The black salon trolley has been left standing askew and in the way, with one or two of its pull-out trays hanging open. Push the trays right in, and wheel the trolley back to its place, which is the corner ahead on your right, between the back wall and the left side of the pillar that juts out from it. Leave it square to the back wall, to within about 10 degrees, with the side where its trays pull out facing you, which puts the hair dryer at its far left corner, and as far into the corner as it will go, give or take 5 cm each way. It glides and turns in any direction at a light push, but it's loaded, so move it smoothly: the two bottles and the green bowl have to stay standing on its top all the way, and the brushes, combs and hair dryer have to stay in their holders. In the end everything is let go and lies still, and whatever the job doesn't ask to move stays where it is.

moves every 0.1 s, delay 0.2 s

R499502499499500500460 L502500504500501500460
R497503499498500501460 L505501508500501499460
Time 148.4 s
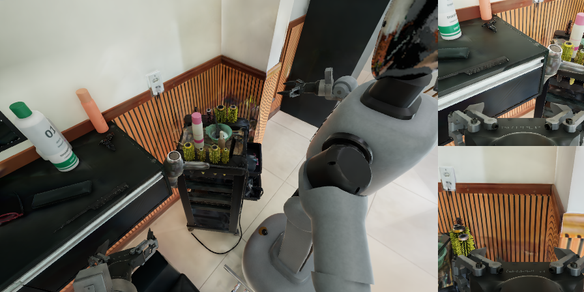C547 R580642486417529547549501587103e701647388 L442637301475557578596502529102e547610228

R493507498495501502463e509490508 L511502520500503499465e503486496
R491511497493502503483e511488510 L516503528499504499484e502482495
R490515494493501501494 L519505531498505498494
R490514495492501501500 L518503532499505498500
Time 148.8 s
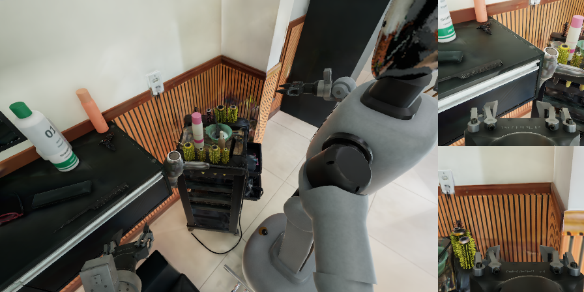C547 R578644486417529547551508586058e703645390 L445638307478558579597501526057e547607227

R491510496493501501500e506492513 L518503532500505499500
R492508497493502501500e511486516 L518502532500505500500e499488498
R492511495493501500500 L518502532500505500500e498485498
R491510495494501500500 L519503531499505499500
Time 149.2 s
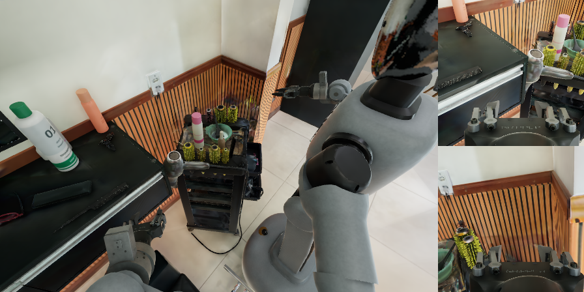C547 R574648485417532546553518583057e704644394 L452639320484558580598499520056e546605227

R492508496494501501500e506491515 L520503531500504499500
R492507496493501501500e509485518 L520504531500504500500
R494511496494501498500 L520503531500505500500
R493509495494502499500 L520503532500505499500e491489500
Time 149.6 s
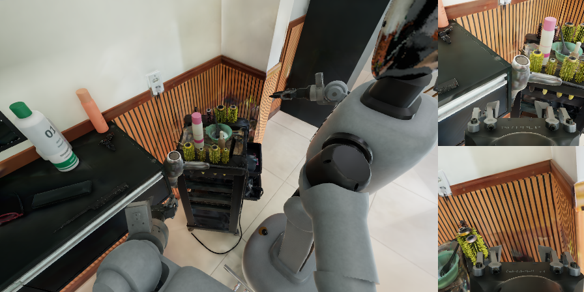C547 R571652483418536544554527579057e706641399 L459640332489558580599499514056e544602227

R492506495494502500500e504490518 L519503531501504499500e491487500
R491505494493501500500e508483523 L520505529500504500500
R493509493494500498500 L521505529500504500500
R493508494494501499500 L522505530500504499500
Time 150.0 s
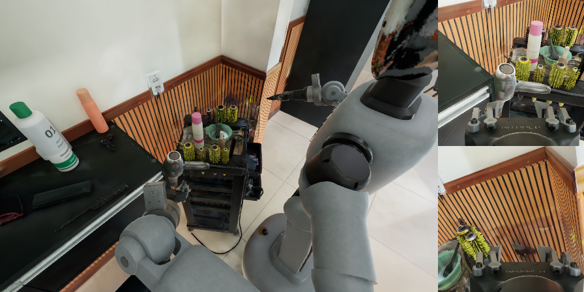C547 R569655482420541543557534575057e706639405 L467641345494558581600498509056e541599227

R492507494493502499500e503488521 L521504531500504499500e485490503
R491505494494502499500e505481527 L521503531500504500500e484488503
R492507493494501498500 L521504529500504500500
R492507493493501499500 L521504529500504499500
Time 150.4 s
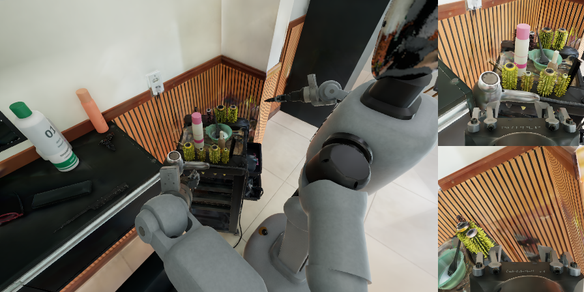C547 R566658480422546542560540569057e707635412 L475643357498558582600498504056e535597228

R492506494494501499500e500485524 L521504529500504499500
R493506494494502499500e502479528 L521502529500503500500
R494509494494502497500 L522502529499503500500e479490508
R493508493493502498500 L523501529500504500500e476488510
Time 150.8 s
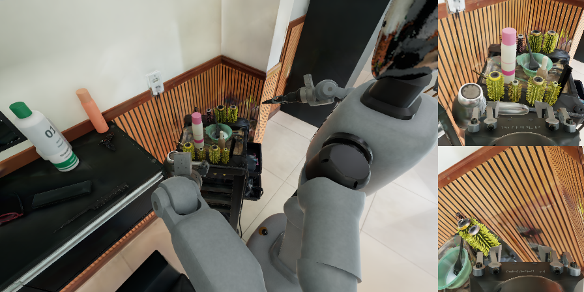C547 R563662477424553539564547562057e706632421 L483644371503558582600497499056e526595231

R492505493493502499500 L522502528500504500500
R493505494493502498500e494491522 L521501528
R492505494493502498500e493490524 L522502528499503500500
R494507494493502497500 L522501529499504501500
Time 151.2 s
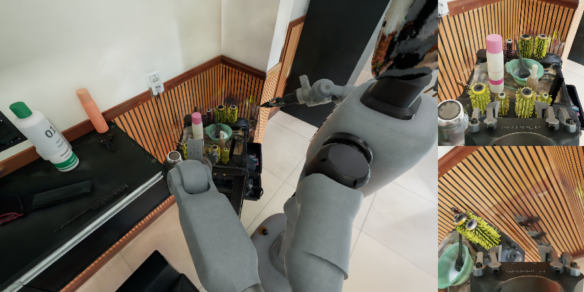C547 R560664475426558535566551554057e704631427 L491644381505558582600497496056e518592235

R494507494492503498500 L521501528498503501500
R493505495493503498500 L522500527498503501500
R493505494493503498500 L523500527498503502500
R493505493493503498500 L523502527498502502500
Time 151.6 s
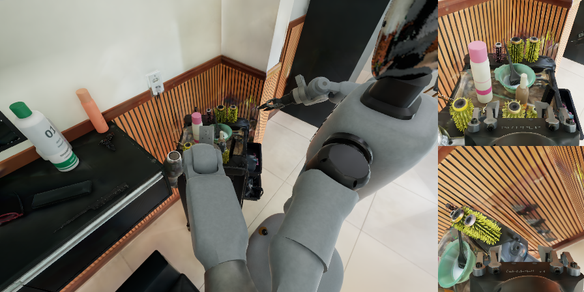C547 R558668472430565531571554546057e700631433 L499645393508559580600498492056e506590244

R493505493492503498500 L524502526497503503500
R493505493492503498500 L524503525496503503500
R493505493492504498500 L524502526497502504500
R493506492492504497500 L523503525497502505500
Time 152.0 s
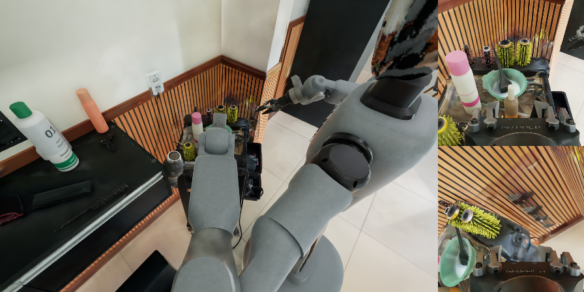C547 R556670468435571526575556534057e693636437 L509646406507564577599502489056e492587258

R493505492492503497500 L524505522496503505500
R493505492492503497500 L523506520495502505500
R494505492491504497500 L522507519495501506500
R493505490491504497500 L521508518495501506500e482478553
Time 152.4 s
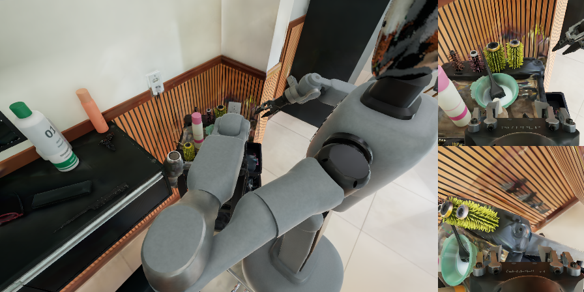C547 R554673465440577520580556523057e686641440 L518648415504569573599508487056e481582277

R493505491491504497500 L521511516495501506500e486473554
R493505490491504496500e484498516 L516511515496501508500
R493505492491505496500e485492520 L516513513495500507500
R494506494492504496500 L516515512495499507500e499475559
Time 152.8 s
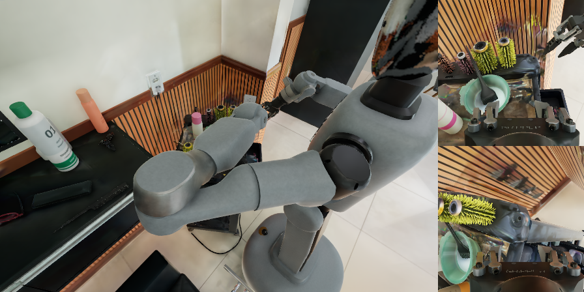C547 R551675460444582513583555511057e679644443 L525652421498573568598516485056e476575297

R494506494492504496500 L516516511496498507500e504473562
R493505493492504496500e485494516 L513519509495497508500
R493504493493503496500e488487519 L512522507496497507500
R496504497495503496500 L510521505497497505500
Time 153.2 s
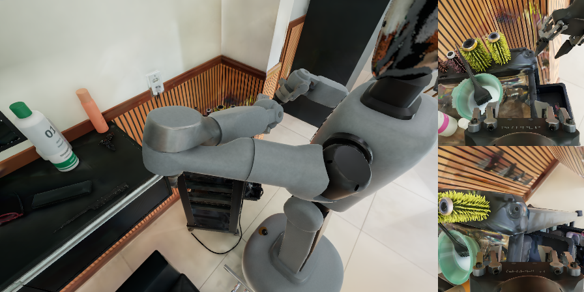C547 R549678456451587505587550498057e672643449 L533660425487577562596526488056e477568323

R496504497495503497500 L507519502496497504500e512494540
R496503496496502498500e494490512 L505515502498497503500e511492532
R497502497497501498500e497485514 L501511502499497503500
R500502501498501497500 L501511499498497502500
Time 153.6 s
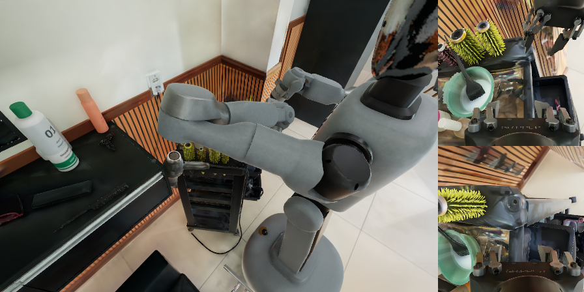C547 R547679454454589500588546492057e669641453 L536666427481578559595530490056e480567338

R499502500 L501509500
R498502498498501499500e498491507 L501508500499498501500
R498502498e499489509 L500507500
R500502502499501499500 L502506500499499501500
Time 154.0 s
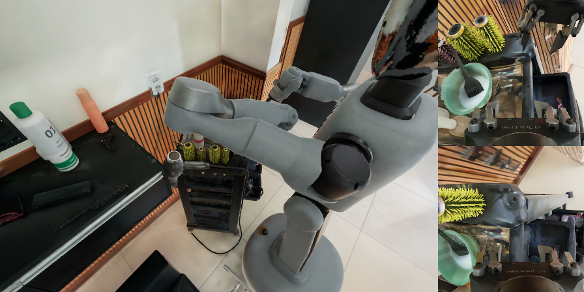C547 R546679454456590498589544490057e668637456 L537670426477579557594532493056e482568345

R499502500 L500506500
R499501500499501499500 L501506500500498501500
Re498494505 L500504500
Re500494505 L501502500
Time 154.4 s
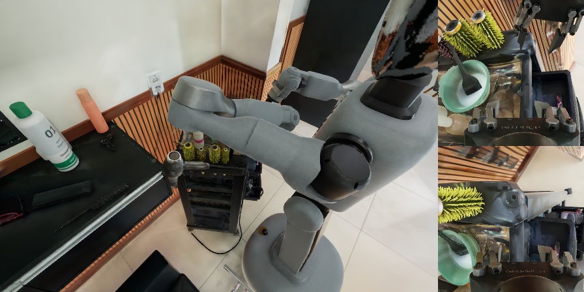C547 R546680454457590497590543488057e667635458 L537672426475579556594533495056e483569347

R501501502
hold
hold
R499504501 L499505495497500500500
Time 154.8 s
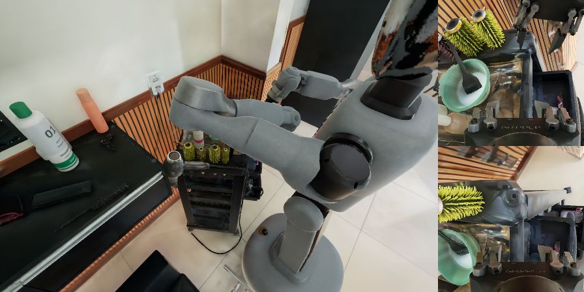C547 R546680454457590497590542488057e667635458 L537673426475580555594533495056e484570349

R497507501 L499509491495500501500
R494512500 L500514485492501501500
R492515500 L500518481490501502500
R493517500e493502502 L500520480489500502500
R493517500499501499500e493501502 L499521481489500501500
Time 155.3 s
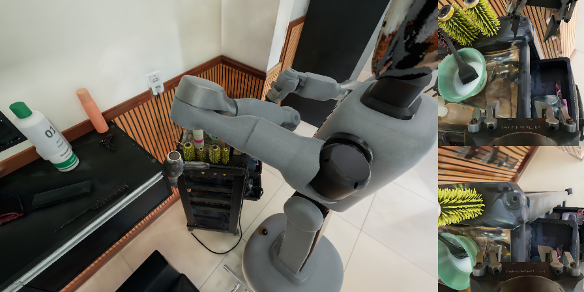C547 R543685454457590497590543488057e665636458 L537679419474585545593534490056e485570351

R493516501 L495523489494500501500
R491516501 L492526496e501509505
R493515500 L493526498e500510503
R495514499 L492522500
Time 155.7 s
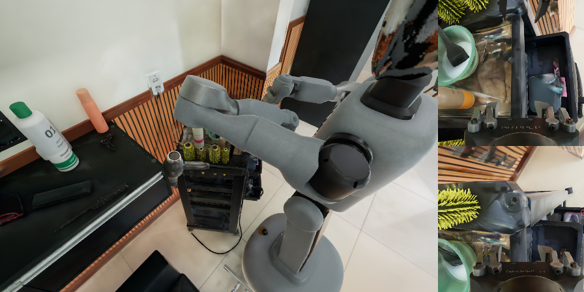C547 R540691455457590498590542487057e663637458 L535689415473588539593535487056e485573353

R497510499500499500462 L495515500499500500462
R498507499500499500462 L496510499499500500462
R499504499500500500473 L498504501500500500474
R500502498499500499492 L499502499499500500491
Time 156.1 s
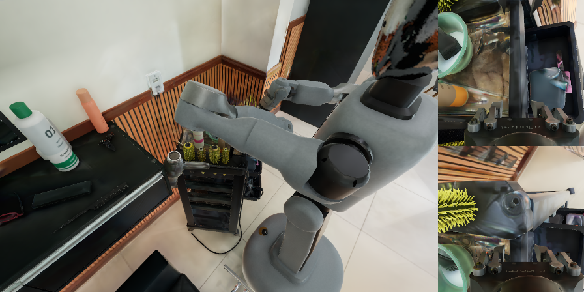C547 R539694456457590498590542488028e662639458 L534694415473588538593534487027e485576354

R501503498499500499495 L498502499499500500492
R501503498499500499495 L498502499500500500492
R503503498500501499495 L499502499
R505503497500501499505 L500502499500501500490
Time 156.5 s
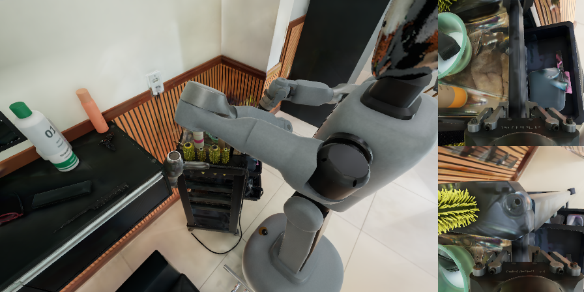C547 R538694456457590498590542487025e662638458 L534694415473588538593534487027e485576354

R509503497499502499500e508494502 L502502499499503500490
R513503497499504499500e511493501 L504502499499504500490
R518503497500505498500 L505502500499506500490
R519502497499506497500 L505502500500507500490
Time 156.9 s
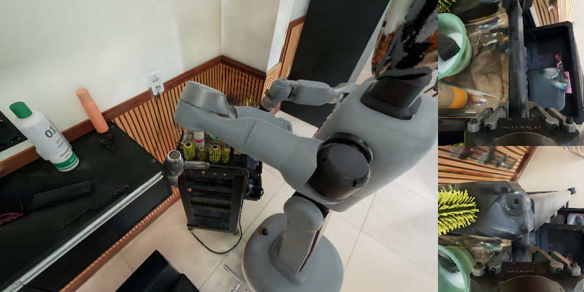C547 R541694456457590500589542482025e664637458 L535694416475588539592534482027e485575354

R521502499499508497500 L503502503500509500490
R521503500499509498500 L502502506499510501490
R521503503499510497500 L499502510499510501490e505486504
R521502505499511497500 L497502513499511501490e506482505
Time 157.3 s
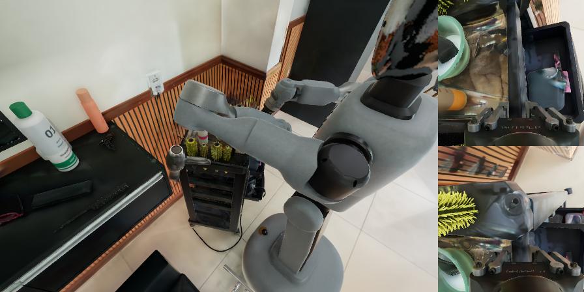C547 R547694457459591504587540473025e668635457 L538694418480588542590533472027e485573354

R520502506498511497500 L495502516499511501490
R519503507498510497500 L494502518500510502490
R518503509498510497500 L494502520500509502490
R518502510498509497500 L494502522500509502490e511484511
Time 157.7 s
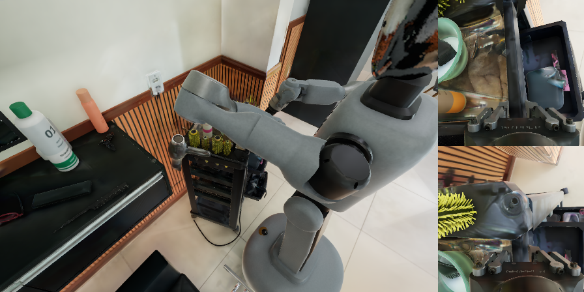C547 R555694462463592510582537456024e673633456 L539694425489589545583533455027e488567355

R519502512497509496500 L495502525500509501490e514483514
R519502514497509496500 L495502526500509501490
R500500500500500500500 L500500500500500500490
R500500500500500500500 L500500500500500500490
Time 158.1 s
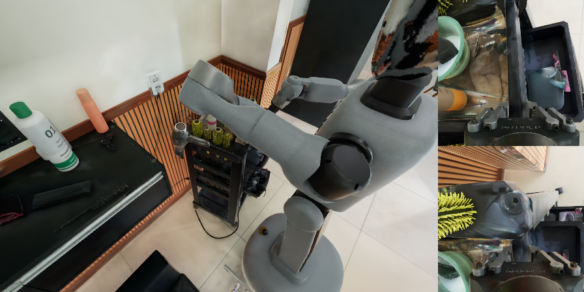C547 R561693467468594512577533446023e675631456 L541694432495589546577533446026e490564357

R500499499 L502503498498504500494
R501499498 L503503498498502499494
L503503497499501499494
R500499498 L503503497499501500504
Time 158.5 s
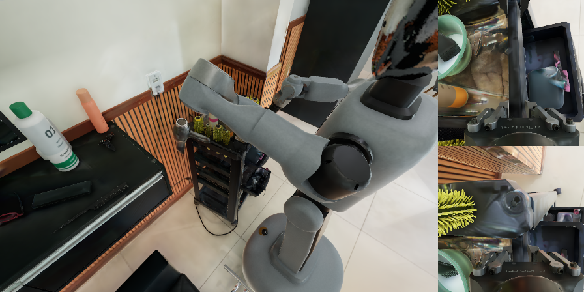C547 R561693468468594512577533446023e676631456 L540693433494588547578533447025e490564357

R499499498 L502503497
R499499498 L502503497
R499499498 L502503497
R499499498 L502503497
R500499498 L502502497499501500506
R501499498 L502502497
R502500499499502500500 L502502499499502500500
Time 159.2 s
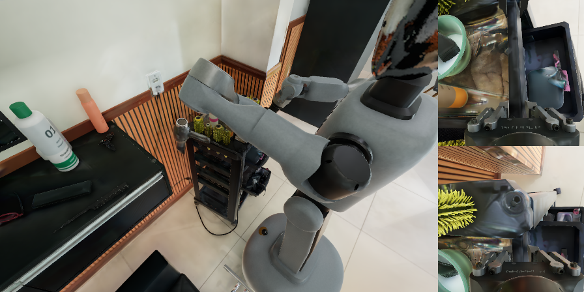C547 R561693467468594512577533446023e676631456 L540693433495588547577533446025e490563358

R504501502499503499500 L501502502499504500500
R506501504499504498500 L500502506499505500500e507491505
R507501506499506498500e500506496 L499501509500505500500e508491507
R508502507499506498500e500506496 L496501512500505501500
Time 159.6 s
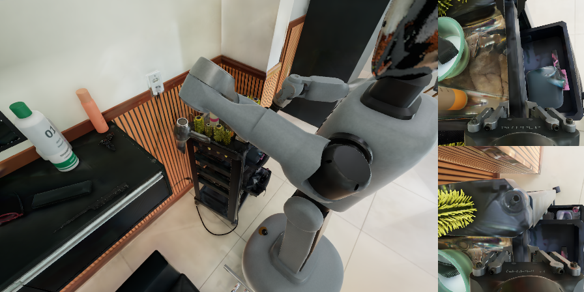C547 R563693468470595512575532442023e676631456 L541693434498589546574532441025e492562358

R507502507499506499500 L493501513500505501500
R507503511499504498500 L492501518500504502500
R507503515498503497500 L492501521501502502500
R507503518498503497500 L492501524501502502500
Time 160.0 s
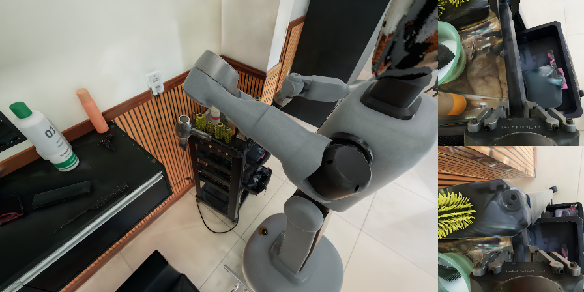C547 R564692471472595513571530437022e676632455 L542693439502589545570532436026e494560360

R500500500500500500500 L500500500500500500500
R500500500500500500500 L500500500
hold
R501501503
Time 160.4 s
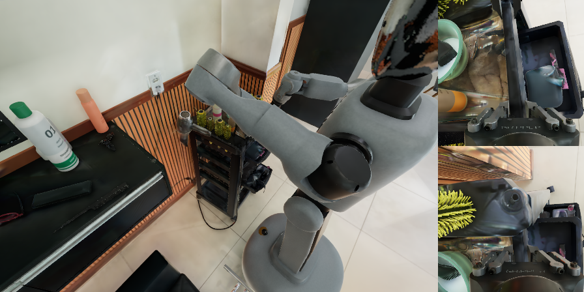C547 R565692472472595512571528436022e676632456 L541693441501589546569532436025e495560362

R501501503
R501501504
R501504504
R501507503 L501499500
R501507505 L500499502501500500500
R502507506 L500499503
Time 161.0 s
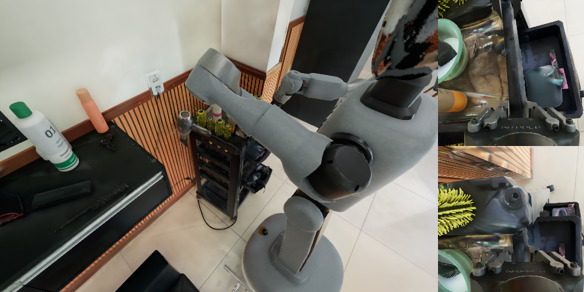C547 R565692473472595512571528436022e675632456 L541693441501589546569532436025e495560362

R504507510 L500499507
R505507514 L499499512
R506507517500501497500 L497499516501500501500
R507506517499502497500 L495498519
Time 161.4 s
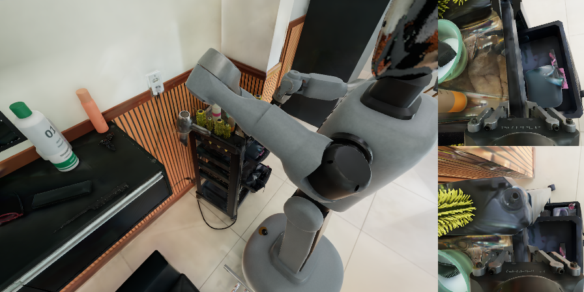C547 R564692476472595512571529436022e675632456 L541693444502589546569532436025e495560363

R507506515499502497500 L493498518e500507504
R506506513 L491498517501498502500e499507502
R505506510 L490498515502498502500
R505506506 L490498511
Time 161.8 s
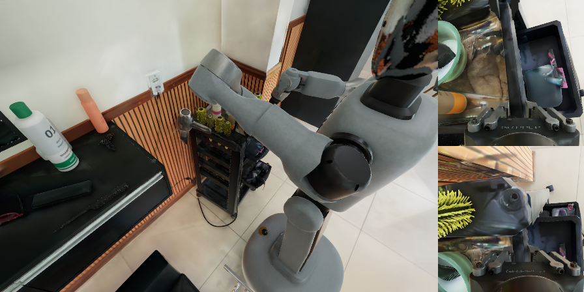C547 R565693480473596511571528435022e674631457 L542693448501589546569532435025e496562365

R505505504 L491498509
R505505504 L491498510
R505505505 L491498511
R505505505 L490497511
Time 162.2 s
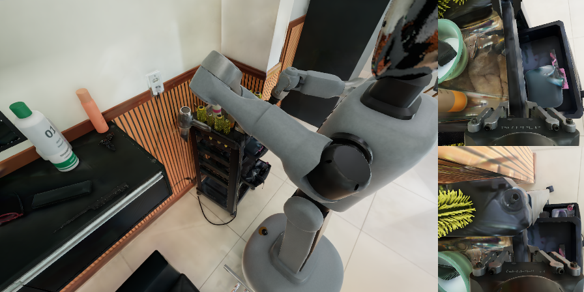C547 R565693482473596512571528435022e674631457 L541693450501589546569533436025e497563365

R505505503 L490497509
R505505503 L491497509
R505505504 L491497510
R505505503 L491497509
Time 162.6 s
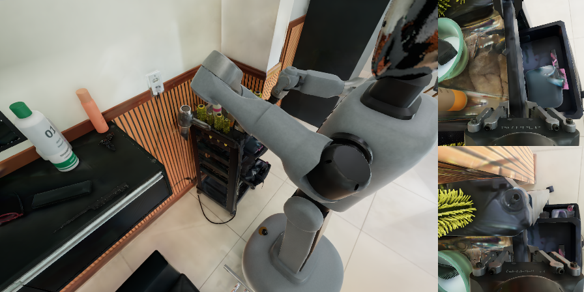C547 R565693484473596512571528435022e674631457 L541693452501589546569532436025e497563366

R505505501 L491497507
R505505500 L491497506
R505505500 L492497506
R505505500 L492497505
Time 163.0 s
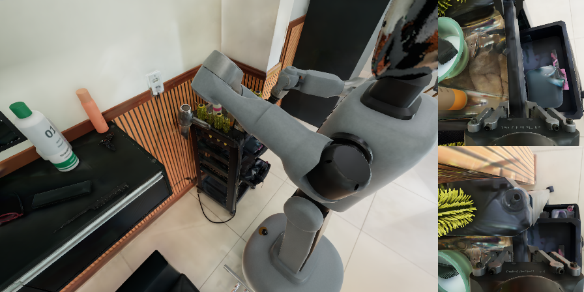C547 R565693484473596512571528435022e674631457 L540693453501589546569532436025e497563367

R505505500 L492497505
R505505500 L492497506
R505505500 L492497506
R505504500499500498521 L492497505
R505503500499500498521 L492497505
R504496501500500498514 L492497506
R503488501 L492497506
R510482495 L493498505
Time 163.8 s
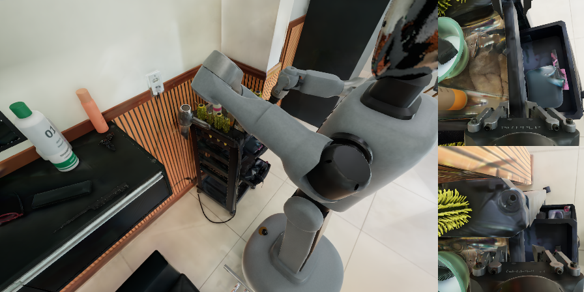C547 R566693483476597510572525435041e675630457 L540693453501589546569533436025e497563367

R518479488 L494498504
R522490480501499502460 L496498503
R521502477502499504460 L497498503
R519514473502498506471 L499498502
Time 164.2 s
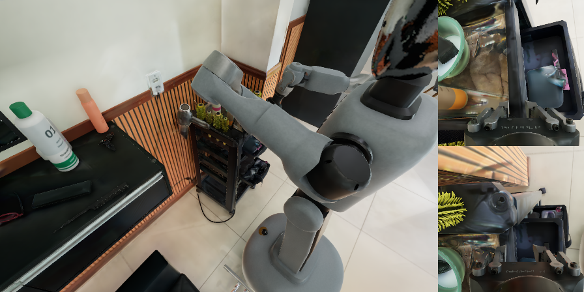C547 R573687478473596511571528435020e683625454 L538693454500588547569534436025e497563366

R513519472502496508490e535500470 L500498501
R513522471502495508500e533506465 L500498501
R511522470502496509500 L500498501
R512523471502497508500 L501498501
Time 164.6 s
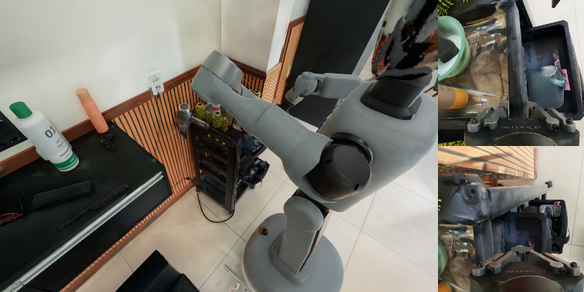C547 R576693469462591513570538440000e695622446 L538693454499588547570534437025e497563366

R512523470501496508500e527505458 L501499501
R512524471501496508500e525514449
R511525472501498509500
R509529481501498506500
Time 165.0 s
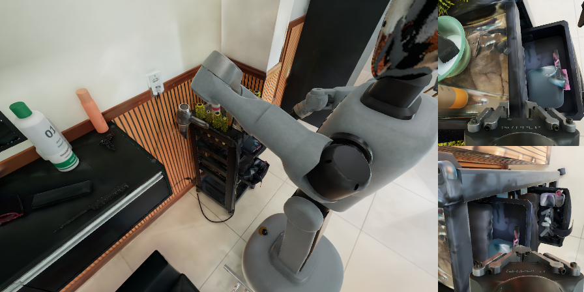C547 R580702457449585513568550446000e705622432 L538693454499588547570534437025e497563366

R508534487500499503500
R504537497e497522480
R501538500e492527484
R495526507
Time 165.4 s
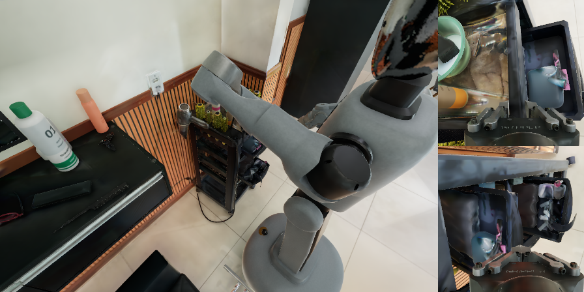C547 R582716451443581513566555448000e708628421 L538693454499588547570534437025e497563366

R492516509
R489507511501500501500
R488503511502500502500
R483501516504500504500
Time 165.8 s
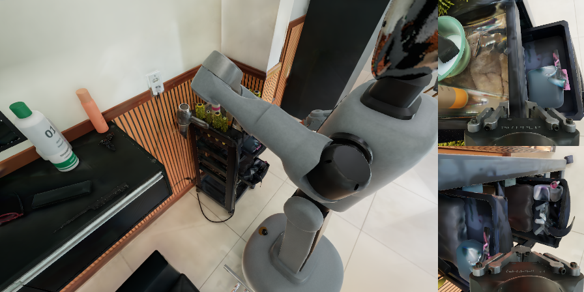C547 R578722455442580514565556448000e705635418 L538693454499588547570534437025e497563366

R477500520505500506500
R476501522505500506500
R475500523505500506500
R475500523505501505500
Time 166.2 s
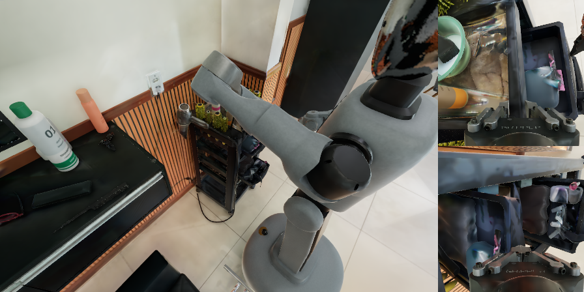C547 R569722462436574518560564452000e700641419 L538693454499588547569534437025e497563366

R476500522505501505500e482521497
R485500514503500504500e489513496
R487500511502500503500 L498504496
R486500514503500503500 L498505496
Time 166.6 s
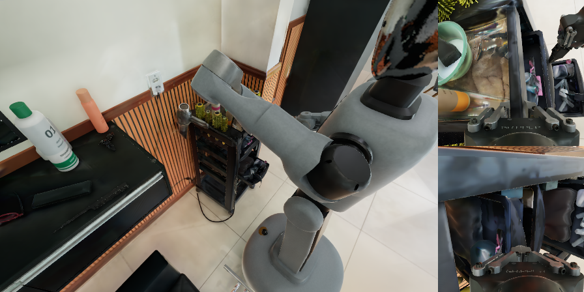C547 R561722468431569522556570455000e694647419 L539691455500588548569535437023e497562366

R486499514503500504500 L498505496
R490499510502500503500 L499504496
R492500509502501502500 L499504496
R492500509502500501500 L499504496
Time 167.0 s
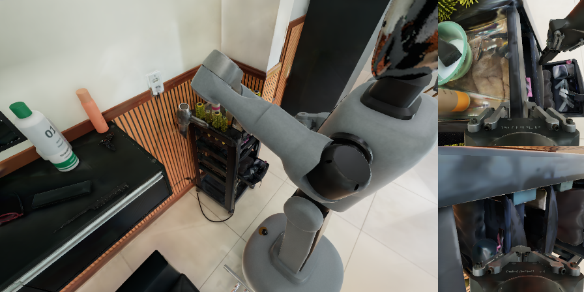C547 R556722472429566524553573457000e691650419 L539691455500588548569535437023e497562366

R493500507502500501500 L499504496
R495499507 L499504496
R495499506502500502500 L499504496
R496499505 L499504496
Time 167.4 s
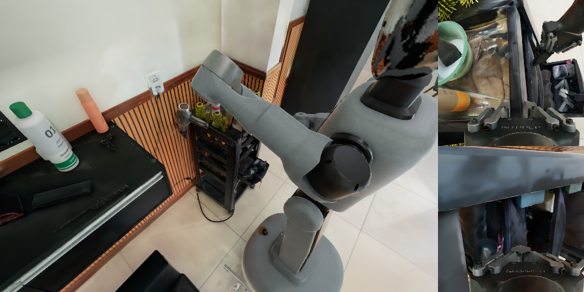C547 R554722474428565525552574458000e690652419 L539691455500588548569535437023e497562366

R496499505 L499504496
R495499505 L499504496
R495498505 L499504496
R497497505 L499504496
